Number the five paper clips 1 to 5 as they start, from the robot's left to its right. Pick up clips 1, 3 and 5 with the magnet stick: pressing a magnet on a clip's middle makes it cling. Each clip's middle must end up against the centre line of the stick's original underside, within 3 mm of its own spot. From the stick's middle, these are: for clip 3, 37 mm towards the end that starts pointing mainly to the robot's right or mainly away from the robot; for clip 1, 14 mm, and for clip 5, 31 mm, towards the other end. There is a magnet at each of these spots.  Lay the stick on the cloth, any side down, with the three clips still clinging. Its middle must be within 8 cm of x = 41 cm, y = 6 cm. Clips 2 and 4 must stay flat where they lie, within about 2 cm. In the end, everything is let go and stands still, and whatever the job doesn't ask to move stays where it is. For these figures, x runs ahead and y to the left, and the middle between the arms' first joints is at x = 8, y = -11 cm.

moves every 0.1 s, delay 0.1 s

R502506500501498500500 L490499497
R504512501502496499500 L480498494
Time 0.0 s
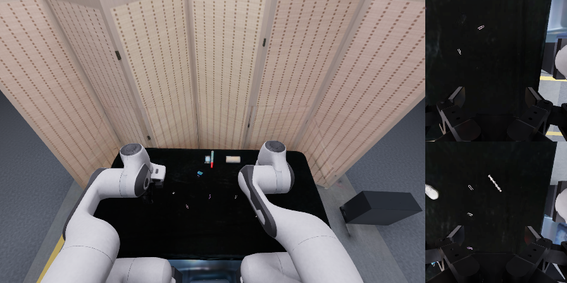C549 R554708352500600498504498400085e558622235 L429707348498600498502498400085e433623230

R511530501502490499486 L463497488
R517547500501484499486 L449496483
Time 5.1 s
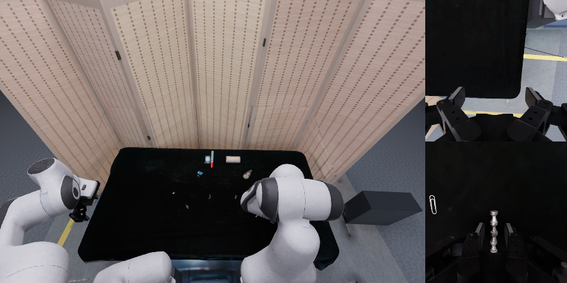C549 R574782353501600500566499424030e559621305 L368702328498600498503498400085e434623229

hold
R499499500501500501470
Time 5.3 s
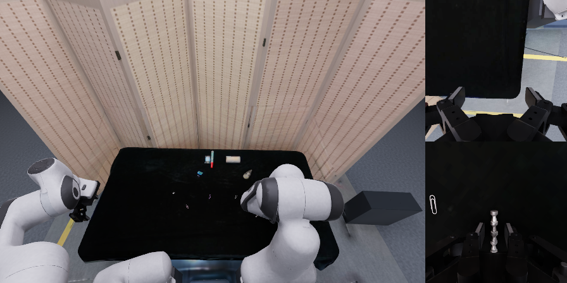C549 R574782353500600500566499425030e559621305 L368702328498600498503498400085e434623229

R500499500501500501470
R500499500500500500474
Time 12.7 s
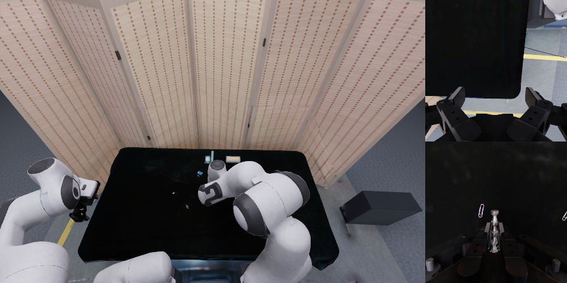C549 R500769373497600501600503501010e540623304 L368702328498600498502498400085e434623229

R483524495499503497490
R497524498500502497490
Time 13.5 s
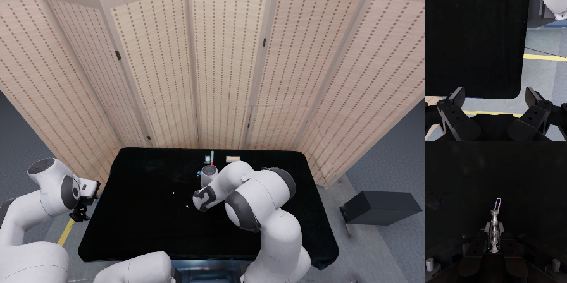C549 R496777370498600498600502499010e535627309 L368702328498600498502498400085e434623229

R502499502
R502499502
R502499502
R502499501
R503499501
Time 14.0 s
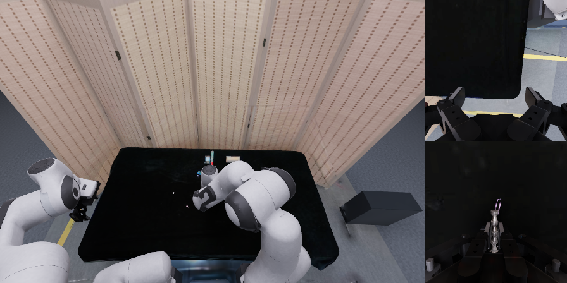C549 R495777371499600499600501500010e535627309 L368702328498600498502498400085e434623229

R502499501
R502499501
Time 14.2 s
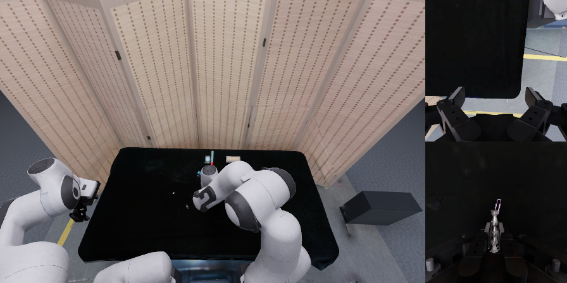C549 R495777371499600499600501500010e535627309 L368702328498600498503498400085e434623229

R502499501
R502499501
R502499501
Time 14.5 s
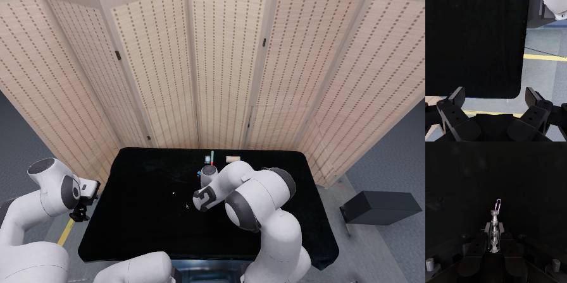C549 R496777371499600499600501499010e535627309 L368702328498600498503498400085e434623229

R502499501
hold
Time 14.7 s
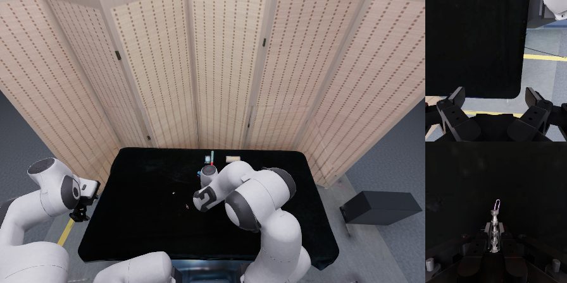C549 R496777371500600500600500499010e535627309 L368702328498600498503498400085e434623229

hold
hold
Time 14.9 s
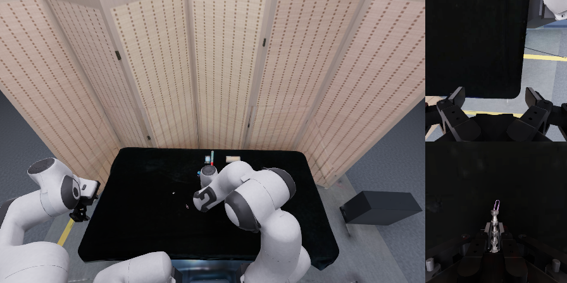C549 R496777371500600500600500499010e535627309 L368702328498600498503498400085e434623229

R501503501
R502507502
R501512502
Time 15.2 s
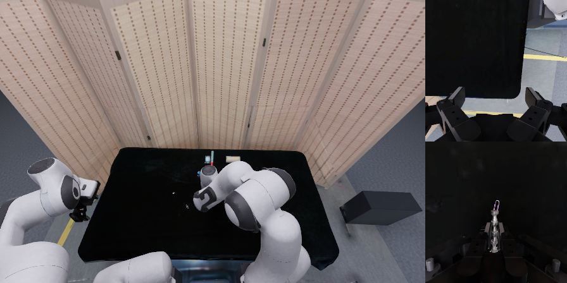C549 R496777371500600500600500499010e535627309 L368702328498600498503498400085e434623229

R501517501
R500518501
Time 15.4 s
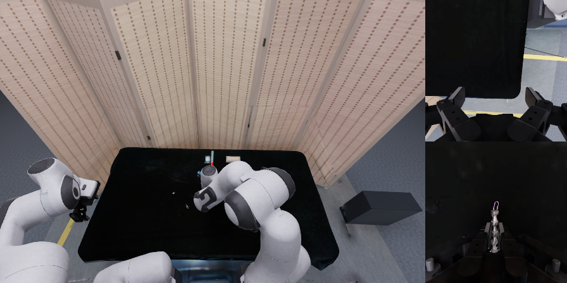C549 R496779371500600500600500499010e534628310 L368702328498600498503498400085e434623229

R499518501
R499514502
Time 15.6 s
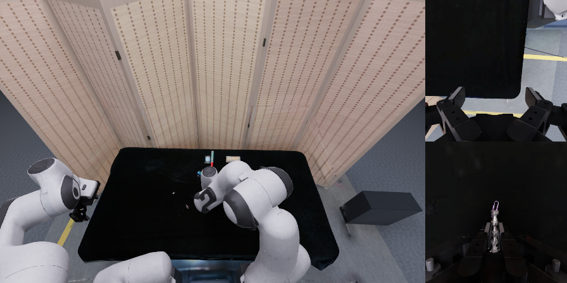C549 R497781371500600500600500499010e534629311 L368702328498600498503498400085e434623229

R499511502
R500505501
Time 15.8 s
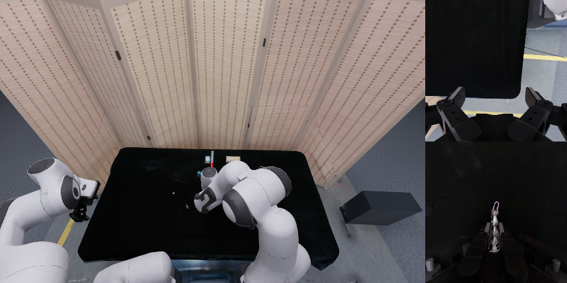C549 R496781371500600501600500499010e533629312 L368702328498600498503498400085e434623229

R500498501
R497480501
R495462501
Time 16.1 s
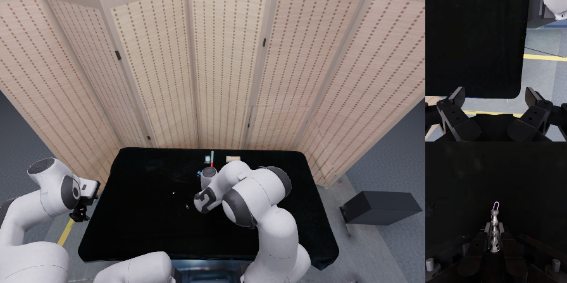C549 R496781372499600501600501499010e534629311 L368702328498600498503498400085e434623229

R474454507499502499490
R454450511500503499490
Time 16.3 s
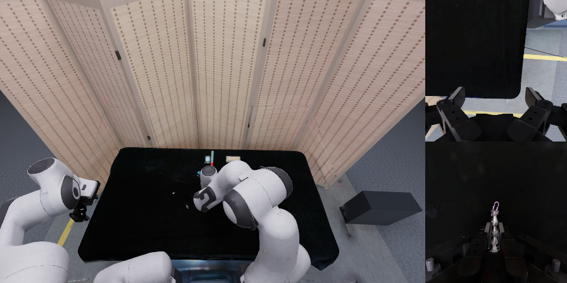C549 R494776374500600501600500498010e534627309 L368702328498600498503498400085e434623229

R432463515500504500490
R420479517499504500490
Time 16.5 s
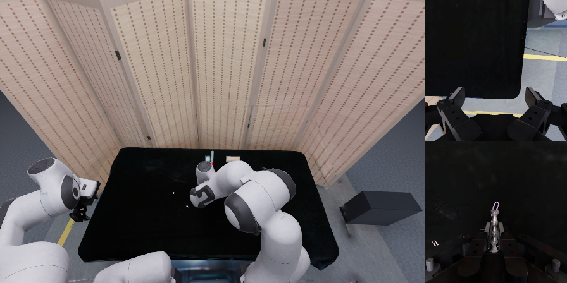C549 R485768377499600503600501496010e534626307 L368702328498600498503498400085e434623229

R417495519499504499490
R417508524498504498490
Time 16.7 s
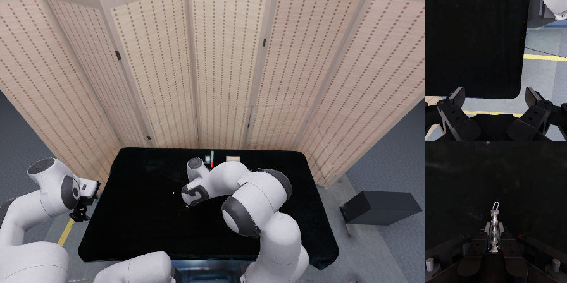C549 R473764378498600505600502494010e530628307 L368702328498600498503498400085e434623229

R425518525498503498490
R432522525497502498490
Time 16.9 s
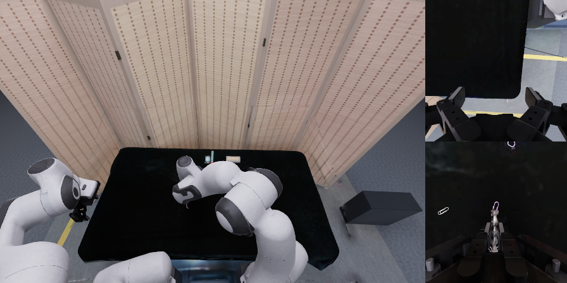C549 R461765381499600505600502493010e525632310 L368702328498600498503498400085e434623229

R450521520497501498490
R464517516497501498490
